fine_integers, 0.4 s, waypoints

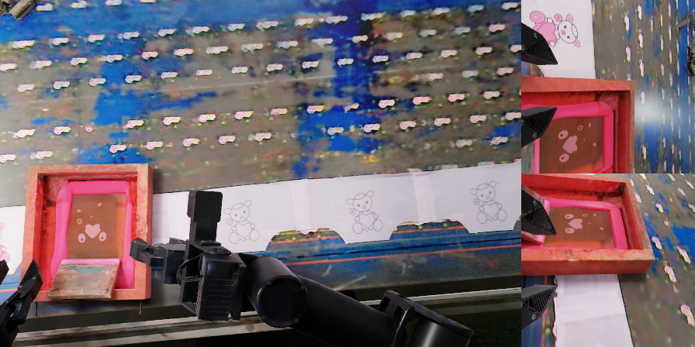R 280 228 83, 31 50 -81, -8 -83 -55, 59. L 264 480 78, 71 -7 -70, -9 -100 0, 51. Camera 218 37 994, 19 -2 -98, -11 -99 0
27959,22768,8326,-25460,2247,-3701,5930,26418,48020,7845,28638,-1299,11938,5052

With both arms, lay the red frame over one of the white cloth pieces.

29628,25487,3652,-25518,2168,-3766,5808,30904,47688,3246,28694,-1154,11848,4926
